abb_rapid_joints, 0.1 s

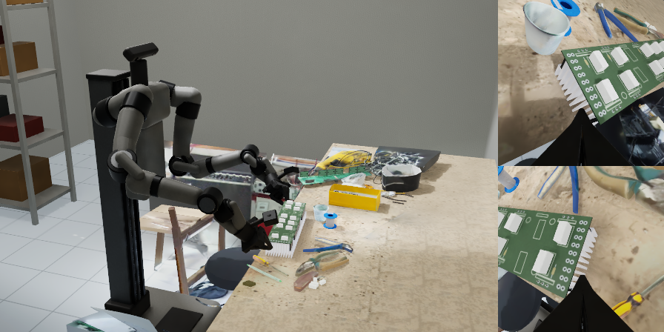R joints -24 49 -23 -86 55 37 -25, 559 -260 37, 54 51 -67, 40 -85 -33, 0. L joints 17 -8 -2 -124 -14 61 -41, 523 62 34, 66 -56 -50, -39 -83 41, 0. Camera 1003 -1653 833, -32 88 -34, 94 34 0
T_ROB_R: MoveAbsJ [-23.7,49.4,-23.1,-85.7,55.3,37.0,-25.1], vmax, fine, tool0;
T_ROB_R: g_MoveTo 0.0;
T_ROB_L: MoveAbsJ [16.7,-8.3,-2.2,-124.4,-14.3,60.9,-40.6], vmax, fine, tool0;
T_ROB_L: g_MoveTo 0.0;

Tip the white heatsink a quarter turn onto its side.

T_ROB_R: MoveAbsJ [-23.4,48.9,-23.5,-86.6,56.1,37.4,-23.8], vmax, fine, tool0;
T_ROB_L: MoveAbsJ [17.0,-8.5,-3.5,-124.2,-14.8,60.7,-39.7], vmax, fine, tool0;
